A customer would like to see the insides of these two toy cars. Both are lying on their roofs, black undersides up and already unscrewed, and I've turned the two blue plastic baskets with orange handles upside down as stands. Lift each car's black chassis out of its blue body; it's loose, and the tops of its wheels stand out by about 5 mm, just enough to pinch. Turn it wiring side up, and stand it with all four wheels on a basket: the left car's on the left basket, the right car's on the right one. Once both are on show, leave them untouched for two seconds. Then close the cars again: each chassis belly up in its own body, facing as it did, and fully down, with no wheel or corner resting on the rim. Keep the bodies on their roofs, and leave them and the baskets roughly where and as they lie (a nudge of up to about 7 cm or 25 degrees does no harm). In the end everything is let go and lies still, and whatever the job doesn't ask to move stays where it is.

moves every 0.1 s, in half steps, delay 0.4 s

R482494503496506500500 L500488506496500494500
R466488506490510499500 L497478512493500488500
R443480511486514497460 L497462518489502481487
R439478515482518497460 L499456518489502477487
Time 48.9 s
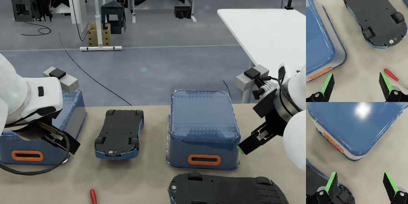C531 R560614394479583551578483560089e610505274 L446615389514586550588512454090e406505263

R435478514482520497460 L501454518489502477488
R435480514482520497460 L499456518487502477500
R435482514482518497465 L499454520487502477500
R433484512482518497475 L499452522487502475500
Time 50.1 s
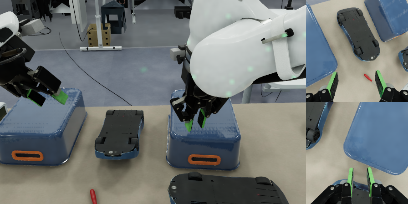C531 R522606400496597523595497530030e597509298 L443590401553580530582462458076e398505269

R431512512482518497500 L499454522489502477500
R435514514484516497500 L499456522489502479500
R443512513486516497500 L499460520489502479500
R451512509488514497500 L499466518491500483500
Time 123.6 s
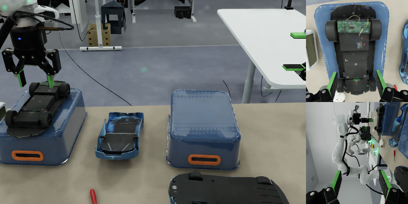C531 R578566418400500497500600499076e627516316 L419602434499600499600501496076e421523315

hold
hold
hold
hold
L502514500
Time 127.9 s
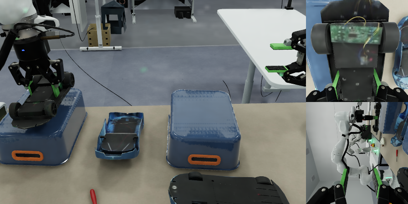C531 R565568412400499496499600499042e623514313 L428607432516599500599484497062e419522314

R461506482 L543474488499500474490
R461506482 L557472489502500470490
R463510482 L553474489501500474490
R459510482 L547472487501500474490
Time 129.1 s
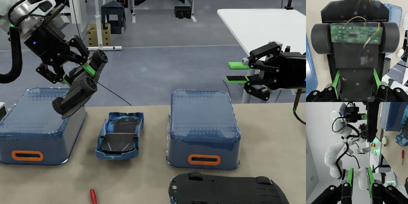C531 R541573402400499495499600499030e615510306 L459590425567574500574433499062e414517308

R461508484 L545474491501498476490
R461508482 L553466489502498470490
R463510482 L549470489502498472490
R461508482 L545474491499498474490
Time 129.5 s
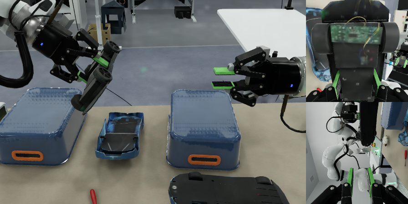C531 R532575398400499495499600499030e612509305 L469585422579561500561421500062e414516306

R461506484 L551464491500498468490
R463508484 L547470489501500474490
R473506488 L547474491501498474490
R486502493 L549466491502496470490
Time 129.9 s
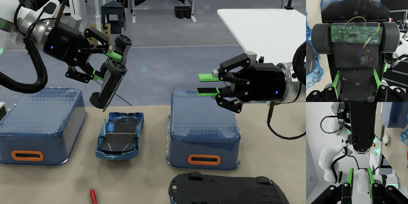C531 R525576395400499495499600499030e610509303 L479580420589545502545411501062e414515305

R486504491 L547472489502498472490
R490504493 L537478492501498480490
L528472496501498480490
L530478494501498482490
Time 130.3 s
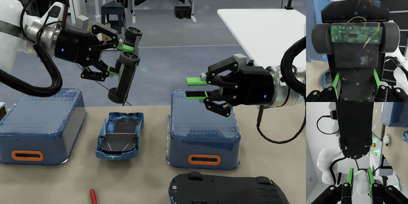C531 R519577392400499495499600499030e609509303 L488574418596529502529404500062e415515305

L524486495501498484490
L518486499501500488490
L510490501500500492490
L508492502500498494490
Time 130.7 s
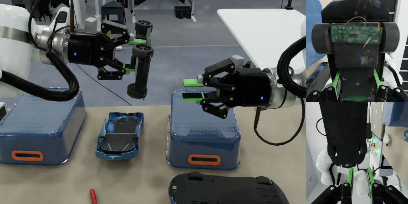C531 R517577392400499496499600499030e608509302 L497569415599513503513401500062e416515305

L510488503500498492490
L514488499501500490490
L514490499500500492490
L512490501500498492490
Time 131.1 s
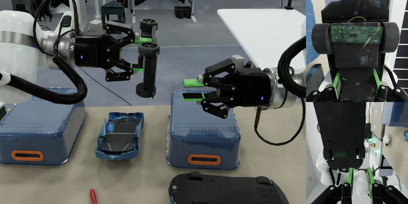C531 R517578391400499496499600499030e608509302 L500568415600507503507400501062e416516305

L508492502500498494490
L502496502
hold
L500496502
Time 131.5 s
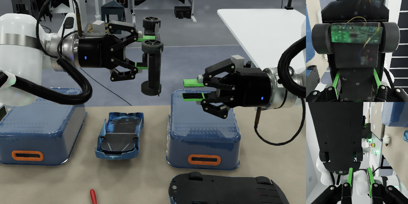C531 R517578391400499496499600499030e608509302 L502566414600502503502400501062e416516306

L500496502
L500496502
hold
hold
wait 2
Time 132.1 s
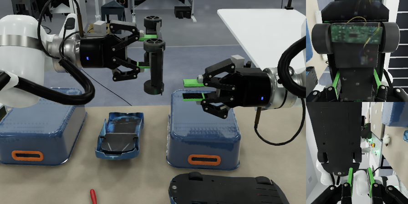C531 R517578391400499496499600499030e608509302 L503566414600501504501400501062e417516306

R488498499500502500500
R478496499
R466496498502504500500
R468496500
R474498501
R484498501
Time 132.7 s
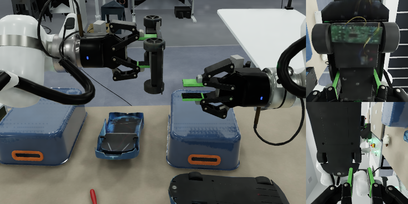C531 R515577391400499496499600499030e608509302 L503565414600501504501400501062e417516306

R486498503
R484500503
R482500503
R486500503
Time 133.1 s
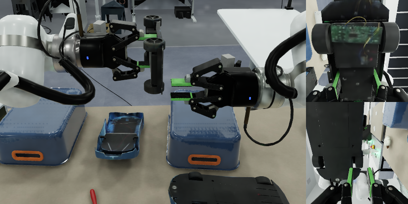C531 R510577391400500498500600500030e606508301 L503565414600501504501400501062e417516306

R490500503
R490500503
R490500503500502500470
R490500503500502500470
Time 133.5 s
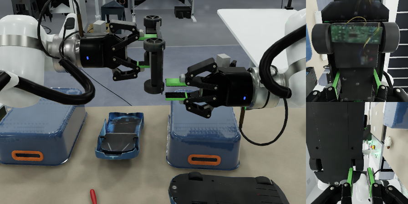C531 R508577391400500498500600500030e606509302 L503565414600501504501400501062e417516306

R494500502500500500473
R496500500500500500483
R498500500500500500483
R498500500500500500483
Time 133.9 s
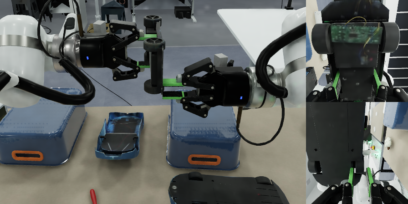C531 R506577391400500499500600500017e606509302 L503565414600501504501400500062e417516306

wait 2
L500500500500500500514
L500500500500500500514
L500500500500500500514
L500502500500500500509
R502496502 L498504500
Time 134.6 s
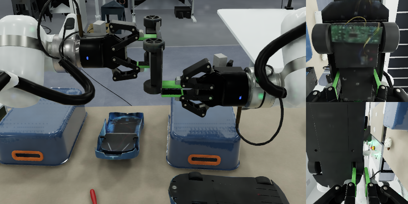C531 R506577391400500499500600500017e605509302 L503565414600501504501400500062e417516306

L498504500
hold
hold
hold
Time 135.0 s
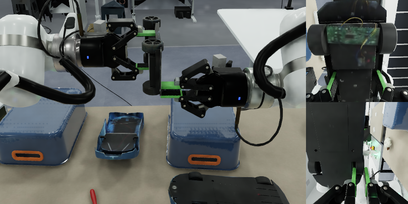C531 R506577391400500499500600500017e605509302 L503565414600500504500400501076e417516306

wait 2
R500502500 L476500499
L454500497
R498506502498500494490 L430500494
R496510504499500488490 L428498492
R492510506499498484490 L430498494
R494504502501498490490 L456498495
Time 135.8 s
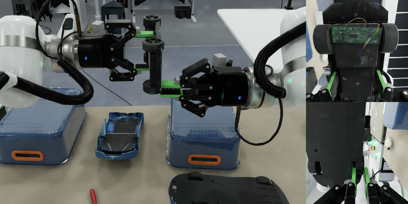C531 R505577391400500499500600500017e605509302 L498566415600500504500400501076e415516305

R494512504499500486490 L456500493
R494518504499500480490 L446500493
R488518505499500476490 L424498494
R492506504499500486490 L450498493
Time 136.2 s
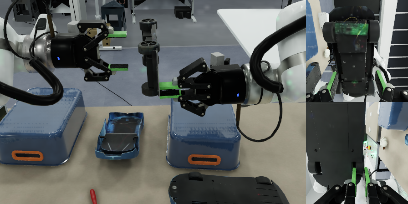C531 R504578392400507498507600500017e605509301 L486565414600500504500400501076e412515305

R496514506499500486490 L460500494
R496518506499498482490 L448500495
R489518509499498476490 L422498496
R490510505499500484490 L450498495
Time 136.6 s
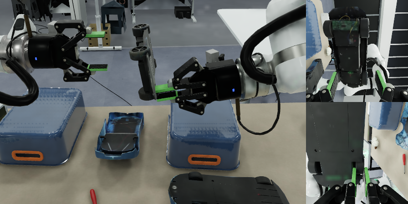C531 R502581393402520498520598499017e604508300 L472565414600500504500400501076e408514304

R494512508499500484490 L462500498
R496518508499500482490 L450500499
R489518509499500476490 L422500496
R492510506501500486490 L452500495
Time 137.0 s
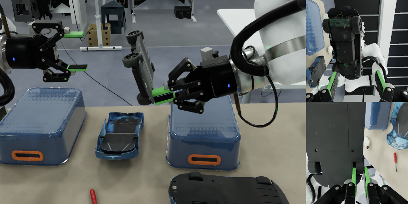C531 R501584394405532497532595498017e603508300 L461565413600500504500400501076e405514304

R492516508499500480490 L466500498
R491524514498500472490 L458500500
R483528515500500464490 L452500497
R481524513500500466490 L474500497
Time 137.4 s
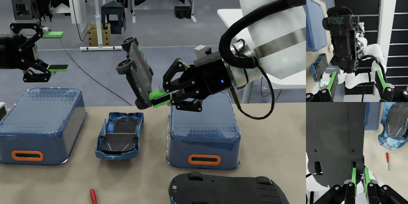C531 R500586395410544497544590498017e602509301 L449565412600500504500400501076e403515305

R489528515498500464490
R487526517498500464490
R485524517500500466490
R487526515500500466490
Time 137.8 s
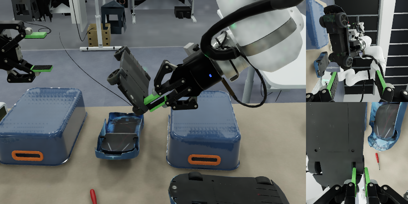C531 R497592397422562496562578497017e600510304 L442565412600500504500400501076e401516306

R487526517498500464490
R487524517498500464490
R485522519500500466490
R487522517500500466490
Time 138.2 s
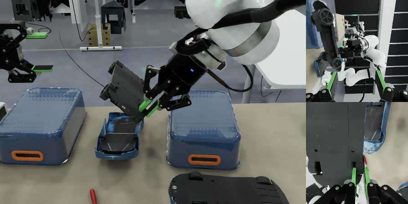C531 R495597399440579495580560496017e597513310 L442565412600500504500400500076e401516307

R487524517500500464490
R487524517500500464490
R485520517500500468490
R487516515500500472490
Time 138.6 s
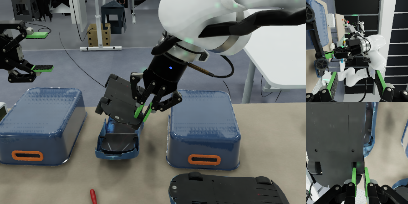C531 R492602401458591493591541496017e592517316 L442565412600500504500400501076e401516307

R491512516501500478490
R493508512501500482490
R493508510501500484490
R491508510501500484490
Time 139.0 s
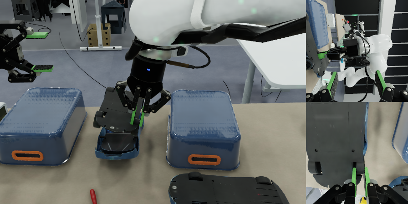C531 R490608404484598492599516496017e583526324 L442565412600500504500400501076e401516307

R491508510501500488490
R494506508501500488490
R498504508503500488490
R496502506502500492490
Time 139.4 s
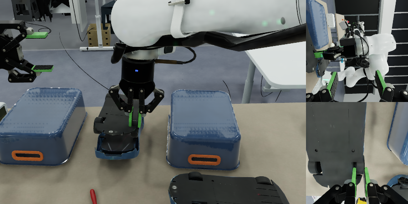C531 R489610405494599491600506496017e577532327 L442565412600500504500400501076e401516307

R494500504
R502496504
hold
hold
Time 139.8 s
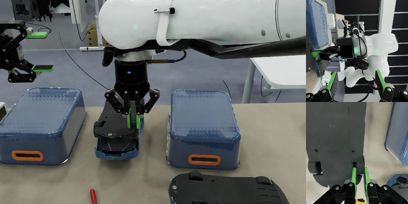C531 R488611406502600491600497496017e573538330 L442565412600500504500400501076e401516307

hold
R498508500504498500490
R500516502
R500530500506498500490
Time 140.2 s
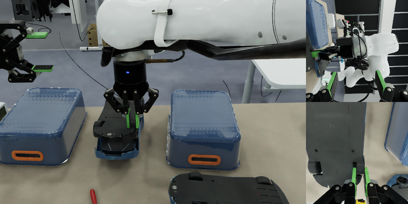C531 R488611406502600491600497495017e572539330 L442565412600500504500400501076e401516307

R502534500506498500490
R502536498
R502534496
R500530500
R500526500
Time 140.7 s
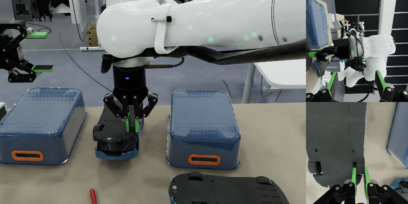C531 R487616406502600494600498497017e572538329 L442565412600500504500400501076e401516307

R500516500
R500510500
hold
hold
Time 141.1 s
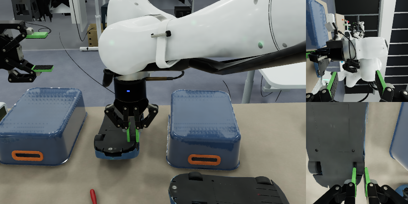C531 R488623405502600495600498497017e573537329 L442565412600500504500400501076e401516307

R500502500500502500514
R500502500500502500513
R500502500500500500513
R500502500500500500505
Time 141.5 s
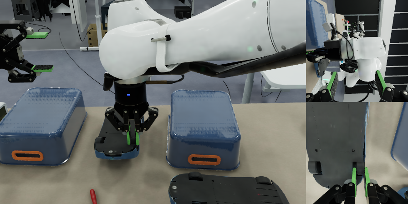C531 R488623405502600495600498497017e573537329 L442565412600500504500400501076e401516307

hold
hold
hold
hold
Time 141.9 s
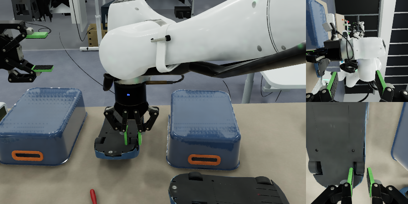C531 R488624405502600495600498497030e573537329 L442565412600500504500400501076e401516307

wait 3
R500488502
R500474502
R500446502
R500426500
R498416500
R498420500
R498444502
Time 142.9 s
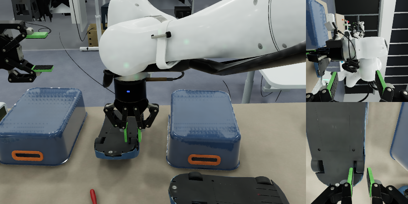C531 R488619406502600495600498496030e573537328 L442565412600500504500400501076e401516307

R498466502
R498492500
hold
hold
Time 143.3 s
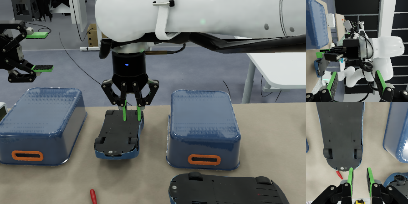C531 R488604406502600495600498496030e573536328 L442565412600500504500400501076e401516307

hold
hold
hold
hold
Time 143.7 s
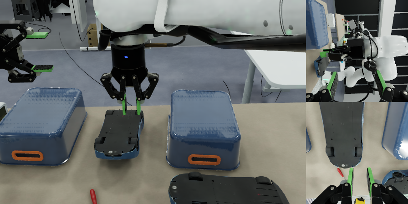C531 R487601407502600495600498496030e572537328 L442565412600500504500400501076e401516307

hold
hold
hold
hold
hold
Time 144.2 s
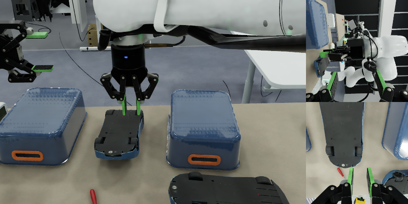C531 R487601406502600495600498496030e572537328 L442565412600500504500400501076e401516307

hold
hold
hold
hold
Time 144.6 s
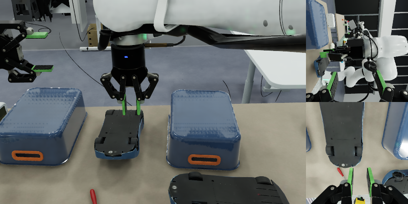C531 R487601406502600495600498496030e572537328 L442565412600500504500400501076e401516307

done
